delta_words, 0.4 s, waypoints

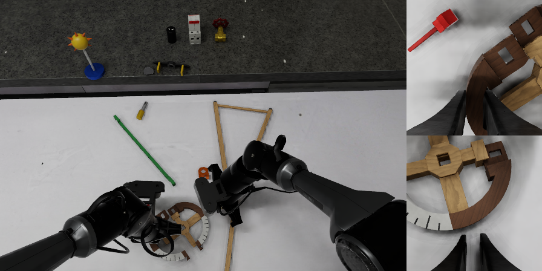R 16 697 178, -47 87 -17, -35 -1 94, 8. L -122 677 110, 0 100 3, 100 0 -3, 14. Camera 710, 0 88 48, 100 0 0

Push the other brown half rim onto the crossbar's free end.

R close 1 L down 15 tipnear 1 tipleft 1 close 14
